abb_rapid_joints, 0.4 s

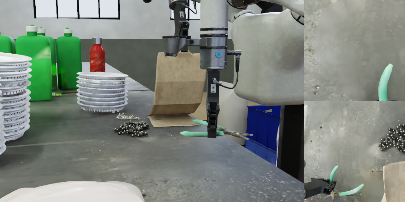R joints 88 66 -119 -90 -68 -82 260, 289 33 229, 3 44 -90, -6 -90 -44, 9. L joints -44 -68 107 98 100 105 -206, 301 269 58, -1 0 -100, -34 -94 1, 16. Camera 590 927 253, -23 -96 -18, -97 23 0
T_ROB_R: MoveAbsJ [88.2,65.6,-118.6,-89.8,-68.4,-81.5,260.3], vmax, fine, tool0;
T_ROB_R: g_MoveTo 9.1;
T_ROB_L: MoveAbsJ [-44.1,-68.1,107.4,98.5,100.2,104.8,-206.5], vmax, fine, tool0;
T_ROB_L: g_MoveTo 16.4;

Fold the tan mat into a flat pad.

T_ROB_R: MoveAbsJ [84.4,73.8,-122.6,-93.3,-77.9,-75.4,262.9], vmax, fine, tool0;
T_ROB_R: g_MoveTo 0.0;
T_ROB_L: g_MoveTo 0.0;
